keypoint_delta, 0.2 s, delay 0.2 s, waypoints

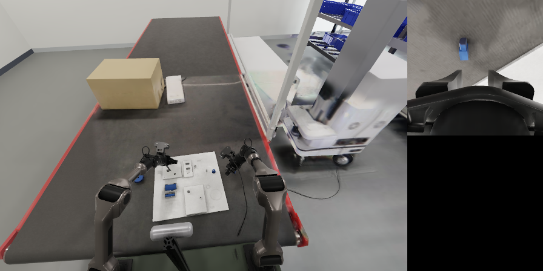R 133 871 579, -25 95 18, -58 0 -81, 36. L -233 862 635, 15 79 59, -98 2 21, 16. Camera 925, -1 72 69, 100 2 0

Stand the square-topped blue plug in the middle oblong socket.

R534499497501503499499501489 L592490497471488508441492524
